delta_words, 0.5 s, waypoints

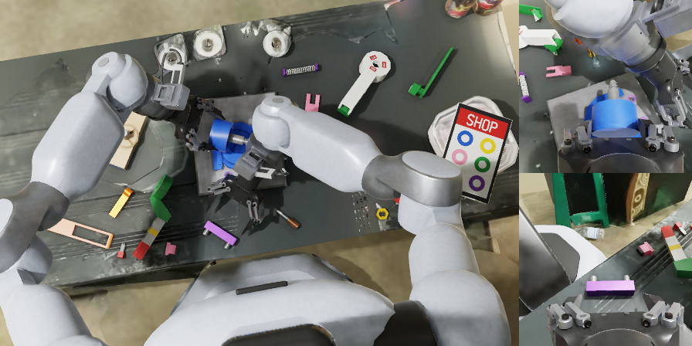R -75 1468 130, -39 71 -59, -84 0 54, 89. L -85 1378 307, 55 82 -15, -25 -1 -97, 64. Camera 1500, 0 99 16, 100 0 0

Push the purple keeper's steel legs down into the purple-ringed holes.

R left 5 down 14 near 13 tipaway 0 open 1 L left 2 up 2 away 8 tipaway 1 ccw 1 close 42
